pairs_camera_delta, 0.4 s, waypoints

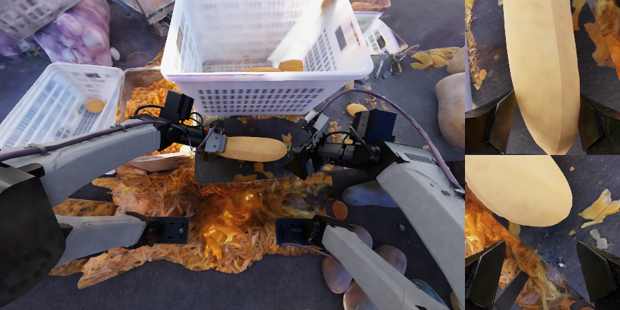R 198 6 492, -62 -15 77, 66 -62 41, 87. L -27 -29 522, 86 21 46, -20 98 -6, 71. Camera 564, 0 -32 -95

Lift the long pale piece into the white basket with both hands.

R: position x=+15 y=-34 z=-1 rotation rx=+15.9 ry=+1.4 rz=-18.2 grip=+1 | L: position x=-12 y=+1 z=+12 rotation rx=-14.5 ry=-2.1 rz=-0.9 grip=-7
